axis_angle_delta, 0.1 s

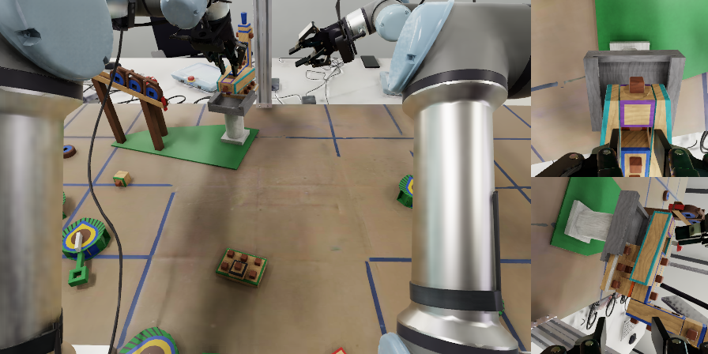R 860 -107 250, 9 87 -49, -17 50 85, 43. L 775 89 243, 32 -9 -94, 27 96 0, 33. Camera -67 -31 587, 74 2 -67, 2 -100 -1

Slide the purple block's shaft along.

right position: 0.0 0.0 0.0; gripper: 4.4
left position: -1.4 0.4 0.2; rotation: 0.10 0.99 -0.01 0.5; gripper: 3.3
